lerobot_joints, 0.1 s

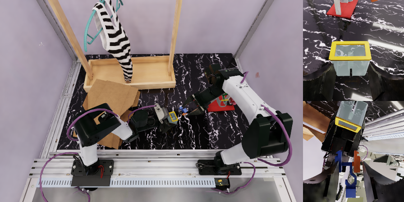R joints 10 88 73 -75 -37 61, 222 -135 197, -10 60 -80, -80 -52 -29, 41. L joints -55 109 31 71 17 2, 224 -87 82, 31 -94 -11, -95 -32 1, 54. Camera -118 7 853, 51 2 -86, 0 -100 -2
{"right_j1.pos": 9.6, "right_j2.pos": 87.6, "right_j3.pos": 72.8, "right_j4.pos": -74.8, "right_j5.pos": -37.0, "right_j6.pos": 61.1, "right_grip.pos": 46, "left_j1.pos": -54.8, "left_j2.pos": 109.3, "left_j3.pos": 31.0, "left_j4.pos": 71.2, "left_j5.pos": 17.1, "left_j6.pos": 1.7, "left_grip.pos": 62}

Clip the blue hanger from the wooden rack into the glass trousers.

{"right_j1.pos": 9.3, "right_j2.pos": 92.1, "right_j3.pos": 68.8, "right_j4.pos": -74.3, "right_j5.pos": -43.8, "right_j6.pos": 70.1, "right_grip.pos": 0, "left_j1.pos": -54.8, "left_j2.pos": 109.5, "left_j3.pos": 31.3, "left_j4.pos": 71.2, "left_j5.pos": 17.6, "left_j6.pos": 2.0, "left_grip.pos": 16}
